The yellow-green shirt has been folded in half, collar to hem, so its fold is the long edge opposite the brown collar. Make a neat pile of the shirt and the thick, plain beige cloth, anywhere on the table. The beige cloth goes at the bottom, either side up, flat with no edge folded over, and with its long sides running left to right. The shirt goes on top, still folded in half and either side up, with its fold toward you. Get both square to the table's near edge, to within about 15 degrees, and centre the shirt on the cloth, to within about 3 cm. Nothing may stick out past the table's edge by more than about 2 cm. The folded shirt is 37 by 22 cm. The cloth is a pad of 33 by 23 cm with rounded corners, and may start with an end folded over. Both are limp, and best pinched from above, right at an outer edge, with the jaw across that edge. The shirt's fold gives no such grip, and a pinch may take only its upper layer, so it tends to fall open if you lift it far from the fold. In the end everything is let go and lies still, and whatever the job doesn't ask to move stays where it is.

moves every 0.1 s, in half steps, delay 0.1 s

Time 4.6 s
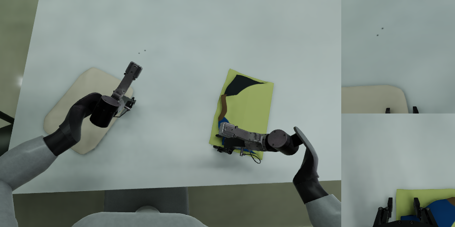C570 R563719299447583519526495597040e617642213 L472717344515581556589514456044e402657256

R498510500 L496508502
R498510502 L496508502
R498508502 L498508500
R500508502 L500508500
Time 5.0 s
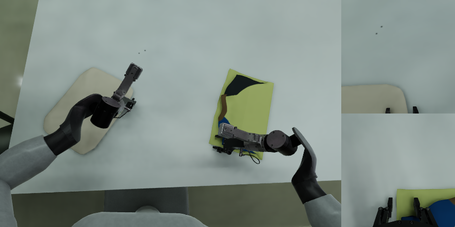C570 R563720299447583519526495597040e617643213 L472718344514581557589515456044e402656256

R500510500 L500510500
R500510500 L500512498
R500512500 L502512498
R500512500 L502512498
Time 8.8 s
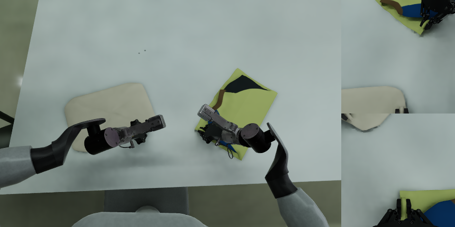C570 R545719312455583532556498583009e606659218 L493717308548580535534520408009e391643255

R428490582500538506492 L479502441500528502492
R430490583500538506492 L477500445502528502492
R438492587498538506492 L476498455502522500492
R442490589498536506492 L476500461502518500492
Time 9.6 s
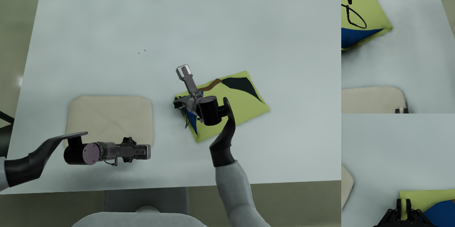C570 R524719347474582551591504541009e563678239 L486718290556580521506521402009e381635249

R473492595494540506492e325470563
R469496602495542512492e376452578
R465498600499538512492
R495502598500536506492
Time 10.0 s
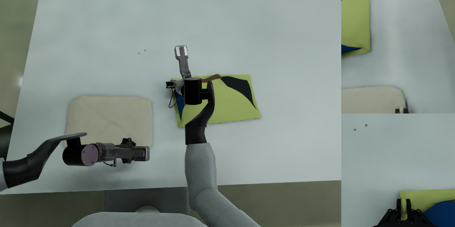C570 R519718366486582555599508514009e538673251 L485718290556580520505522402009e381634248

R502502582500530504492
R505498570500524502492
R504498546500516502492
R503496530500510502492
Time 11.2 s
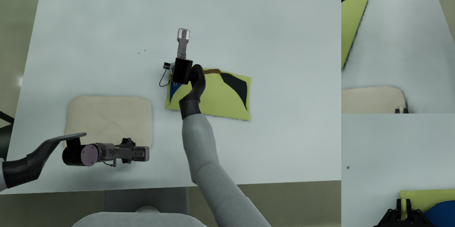C570 R519719384496582558599511491009e537661268 L485718290556580521505522403009e381634248

hold
hold
hold
R500500500500500500516 L500500500500500500516
R500500500500500500516 L500500500500500500516
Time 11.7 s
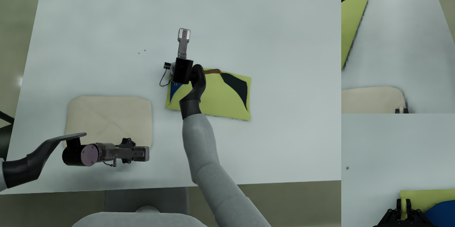C570 R520719384496582558599511491010e537661268 L485718290556580521505522403009e381634248

R500500500500500500513 L500500500500500500513
hold
hold
hold
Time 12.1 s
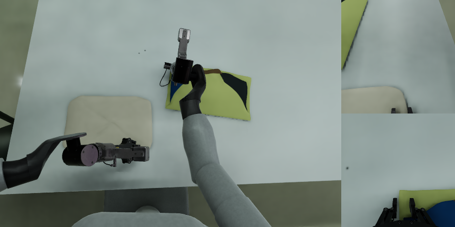C570 R520719384496582558599511491023e537661268 L485718290556580521505522403023e380634248

hold
R502488498 L500486500
R504474496 L502472500
R525452481 L509450514498494502500
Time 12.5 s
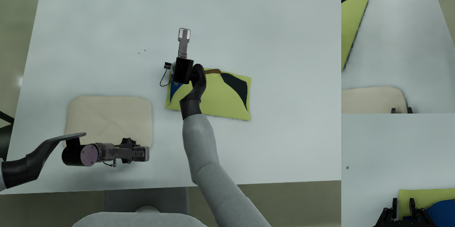C570 R520718383496582558599511491023e538661267 L485716290556580521505522403023e381634248

R542438466 L517436523496486502500
R575442446500502500500e546544458 L532438542494466502500
R599452431498502500500e602546457 L539452554490448502500
R616470422498500496509 L547472556488446501509e565586529
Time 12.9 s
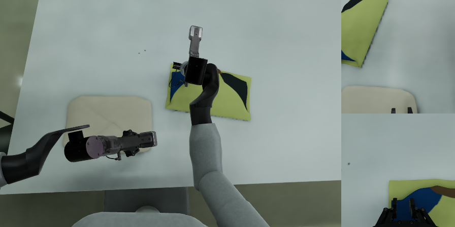C570 R532705373494582556599513490023e548668260 L489705298547583529529517406023e386638252

R622478418496498494509 L549484558488450499509e581600522
R628490412494500492510e657506440 L549498558486452499510
R630496412494500494506e643494433 L549502560488454497506
R624506416494500494506 L549512560488452495506e603570513
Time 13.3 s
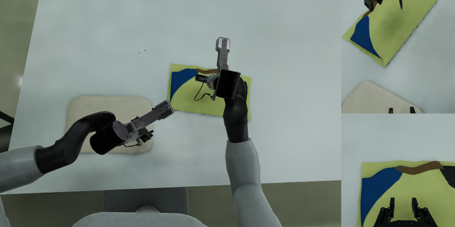C570 R551702359494584553599513491033e572671251 L495703309536586537557512419033e400653256

R622512418492500496500 L547518560486452495500e597544521
R618520416490500498500e610462425 L545522564486450495500
R620524416488502497500e606450423 L545524566488448493500
R614534420486502497500 L543534560486446491500e583502528
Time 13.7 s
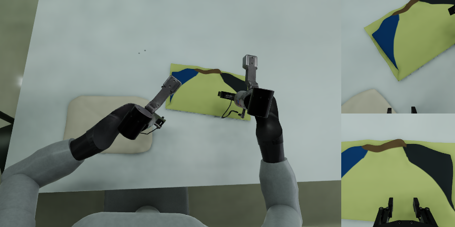C570 R574705342494587548599511491038e594666237 L504706323524588541583504444038e419662260

R608542425484500499500 L541538556485444489500e580492530
R585544440484500499500e562442459 L528534547490450492500
R564542455486502497500e553442477 L525530529492458492500
R537530472490500498500 L517522515494472494500
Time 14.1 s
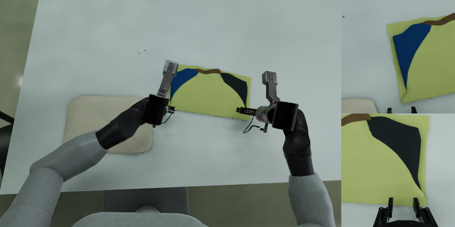C570 R592712330495592540599510490038e608656226 L510713334514590541597494478038e434663264

R521522483492500500500 L510516506496484496500e513486515
R510510494 L504508502498492498500e499484516
R502504500e512482503 L498500504
Re512482503
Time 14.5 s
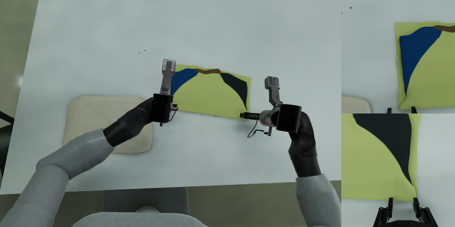C570 R596716326495593535599509489038e611652225 L512715335512591541599492489038e437661265

R504498502
hold
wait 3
R502500502 L502502502
R504502504 L504504504
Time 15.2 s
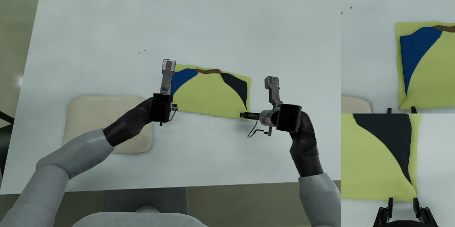C570 R596716326495593535599509489038e613650226 L512715335512591541599492489038e437661266

R506504504e518470507 L506502506
R506504502e522460507 L508502506e497478520
R512502499 L508502506e493474524
R506504500 L499500512
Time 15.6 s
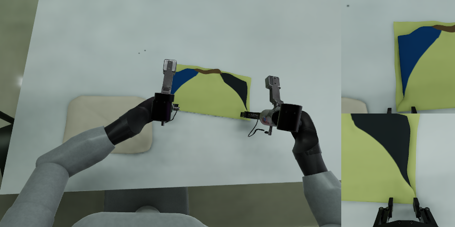C570 R597716327495593536599510489038e615646227 L513716336513591540599491490038e438659267

R504504502 L500502510
R506504502e514468509 L504504506
R506504504e519462511 L506502506e499480516
R512502499 L504500504e495476518
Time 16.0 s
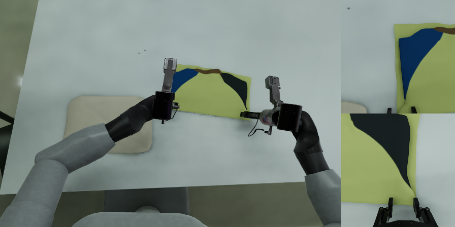C570 R598717328494593536599510489038e616643228 L514717337512591540599491490038e438657269

R504502500 L498500508
R502504500 L500506506
R504506502 L502506504
R504508502e506484508 L506504504e503484512
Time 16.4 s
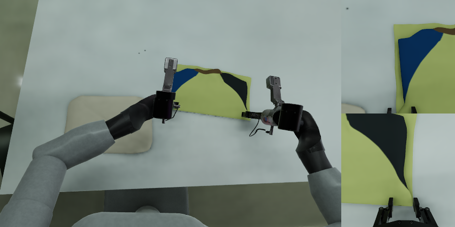C570 R599718328495593535599509489038e617640229 L514718338512591540599492490038e437654272

R502508502e506482508 L506504504e501480514
R508506502 L502504508
R506506502 L502506506
R504506502 L506506504
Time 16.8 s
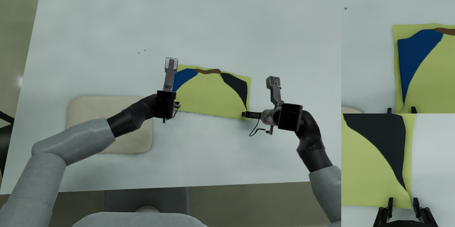C570 R600719328495593535599509489038e618639230 L514719339512591540599492490038e438652273

R502506500 L506504504
R500508500 L504506502e502486510
R498510500e504490506 L502506500e498484510
R496510498e504488506 L498506504
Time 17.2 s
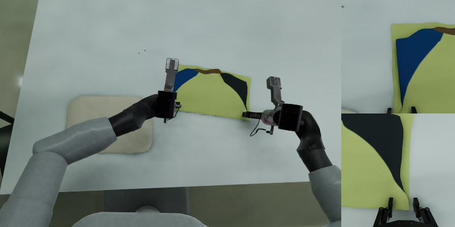C570 R600720329495593535599509489038e618639230 L515720339512591540599491490038e438651274

R502508498 L496508502
R502508498 L498510500
R502510498 L498512500
R502512498 L498512498
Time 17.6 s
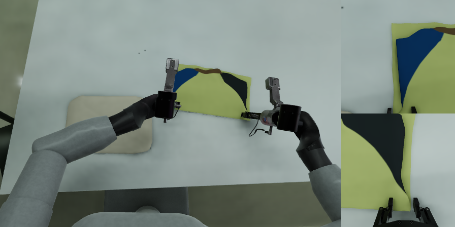C570 R600721329495593536599509489038e618638231 L515721340512590541599491489038e438650275

R500500500 L500500500
R500500500 L500500500
hold
hold
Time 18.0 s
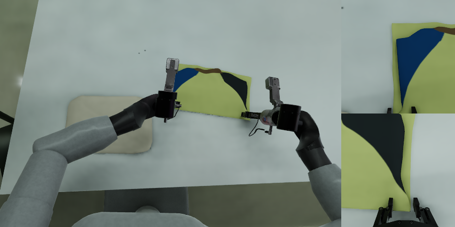C570 R600721329495593536599509489038e618638231 L515721340512590541599492490038e439650275

R500504498500500500462 L500502498500500500462
R500504498500500500462 L500504498500500500462
R502504496500500500474 L498504500500500500473
R496504496500500502490 L502504496500500498491
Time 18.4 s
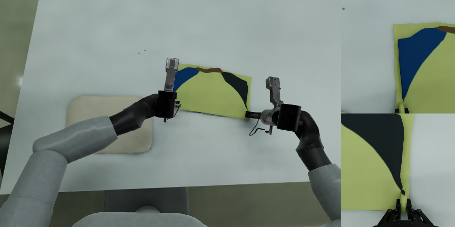C570 R601722329495593536599509489010e618638231 L515721340512590541599492490010e439650275

R498502498500500500490 L500502498500500500491
R500500498500500500490 L500502500500500500491
hold
hold
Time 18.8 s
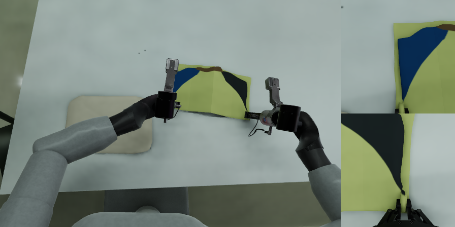C570 R600722329495593536599510489010e618638231 L515721340512590541599491490010e439650274

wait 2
R498496502 L498494500
R494490502 L496490502
R484478507 L490476504
R479466511 L486464509
R469448518502498504491 L479448515
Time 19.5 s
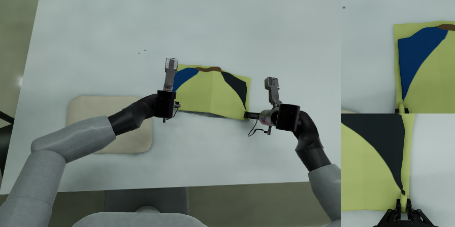C570 R598719329495594535599509489010e618638231 L513718340512591540599492490010e436649275

R461438520 L473438515
R449422524504500504491 L455422520e447458517
R437414527504500506491e499488524 L443412523e437450517
R421410530504496510491e496490532 L421408528504498498491
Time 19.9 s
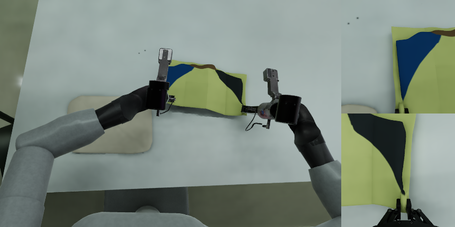C570 R590708331492594535599512489010e618637233 L507708342512591539599491490010e429644277

R419412532504496510491 L413410524
R401420531505496514491 L397420519504496498491
R389426529505494518491 L391424515504494498491
R381438526505494520491 L380438508502494500491
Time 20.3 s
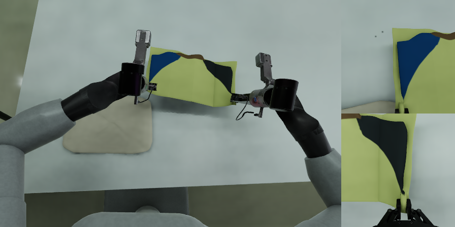C570 R572693335483592535597521491010e616637240 L489692345513591540599490491010e414637275

R379446522505494520491e478504547 L376444504502494500491e408458462
R375460514505492520491e478502545 L372458496502492498491e405460451
R378466512505492520491 L368466494504492500491
R374478504503492520491 L367478486502492500491
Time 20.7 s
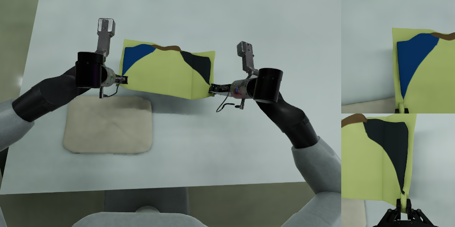C570 R548684338469588536594535495010e611640249 L464684344512591541599489495010e396631267

R376484500501492520491 L371484480502492498491
R377492492501492520491 L371494472500492498491
R379498488501492520491 L368498468500492500491
R381506478501494518491 L372506460502492500491
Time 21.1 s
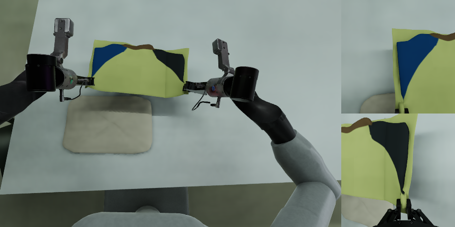C570 R524682338456583535588547500010e603646255 L439682340511590541599488500010e381626252

R384512468501494514491 L376510452502492500491
R403522441500494506491e472528503 L396522429
R418528418500496498491 L414528412
R457536402 L455536400
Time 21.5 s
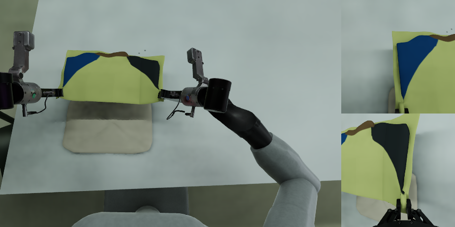C570 R504686329449579534585553503010e597652257 L417685328510590543599488503010e371621233

R483538395500498496491 L483542395498498504491
R505550400 L503548400
R503552406498500496491 L504550408
R504558418498500494491 L502554418
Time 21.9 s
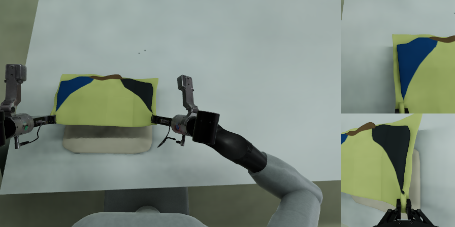C570 R500694310451580534586551504010e600656248 L413694309508590543599489504010e367614217

R502562426 L500560424
R501568438500500496491e514502465 L501566438
R503572448498500494491 L503570448
R502562464 L502562466
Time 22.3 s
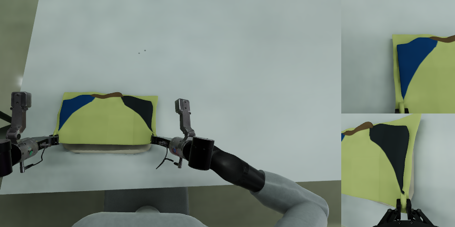C570 R501706297454582534588548504010e603657240 L414706296508590543599489504010e367610211

R503554476 L503552478
R501538486500500498491 L504532492
R502526490 L504520496
R498512496 L502508500
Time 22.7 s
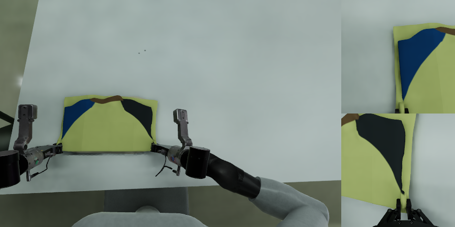C570 R501715293455583534589546504010e603658237 L414715292508590542599489504010e367612212

R498506496
hold
hold
hold
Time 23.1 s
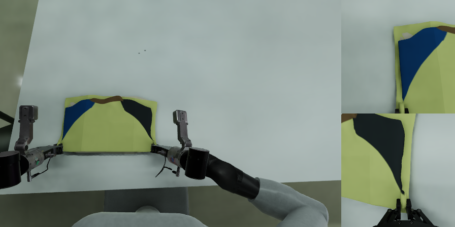C570 R501716293455583534589546504010e603658237 L414716292508590542599489504009e367612212

hold
hold
hold
hold
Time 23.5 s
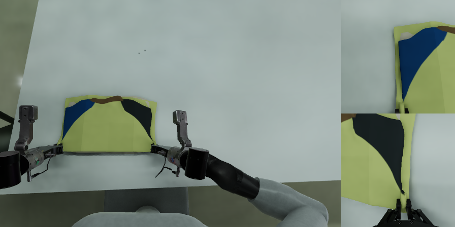C570 R501716293455583534589546503010e603658237 L414716292508590542599489504009e367612212

hold
hold
hold
R500500502500500498516 L502500500500500500516
R500500502500500498516 L502500500500500500516
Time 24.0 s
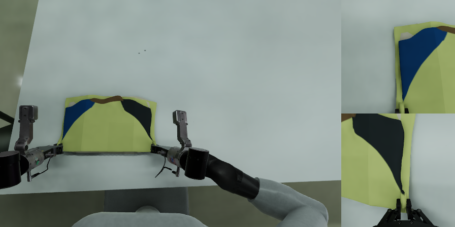C570 R501716293456583534589546503011e603658237 L414716292508590542599489504010e367612212

R500498502500500500513 L500500500500500502514
R502498504
R502498504
R502498504
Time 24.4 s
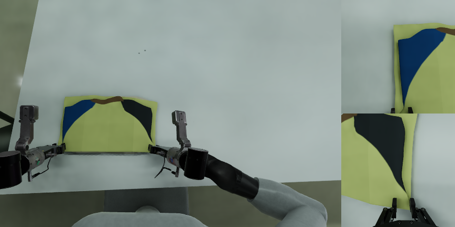C570 R501716292456583533589546504024e603659237 L414716292508590542599490504024e367612212

R502500504
hold
hold
R504490500 L498490500
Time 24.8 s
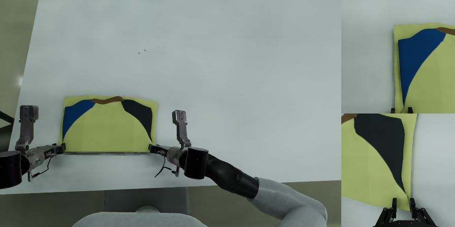C570 R501716293456583534589546504024e603658237 L414716292507590542599490504025e367612212

R506480500 L494480500
R512452503 L484454503
R518432507 L478432505
R523422515 L473422511
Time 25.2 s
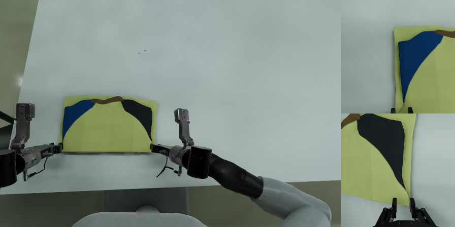C570 R503710292456584533589546503024e604656238 L413710292508591541599490504025e367609209

R523422519 L471422513
R517442517 L477442513
R511462514 L483462511
R504484506 L492484504
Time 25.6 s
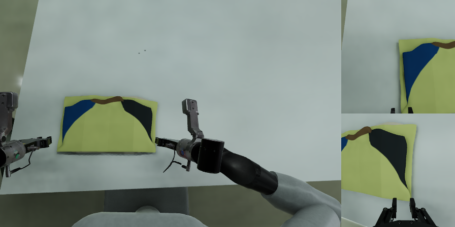C570 R507698295456583533589546503024e608651240 L408698294507590542599490504025e368604204

R502494504 L496494502
hold
hold
hold
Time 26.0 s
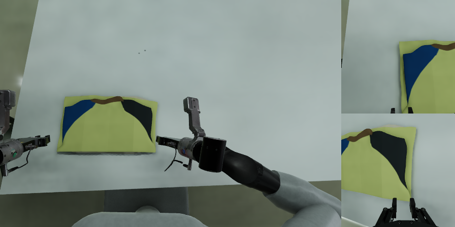C570 R507696296456583534589546503024e608651240 L408696294507590542599490504025e368604203

hold
hold
hold
hold
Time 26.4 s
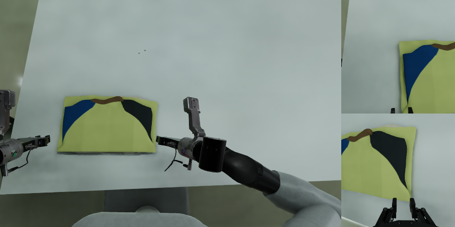C570 R507696296456583534589546503024e608651240 L408696294508590542599490504025e368604203

hold
hold
hold
hold
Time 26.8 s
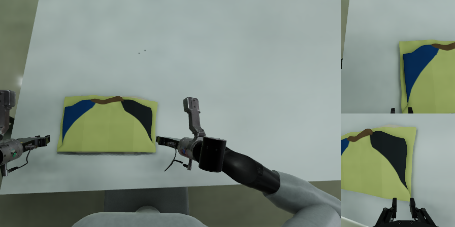C570 R507696296456583534589546503024e608651240 L408696294507590542599490504025e368604203

hold
hold
hold
hold
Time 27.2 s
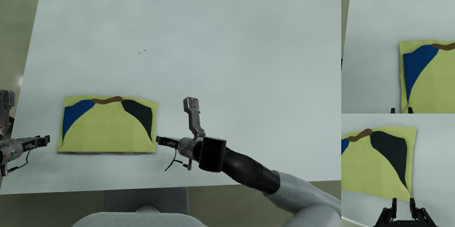C570 R507696296456583534589546503024e608651240 L408696294507590542599490504025e368604203

done
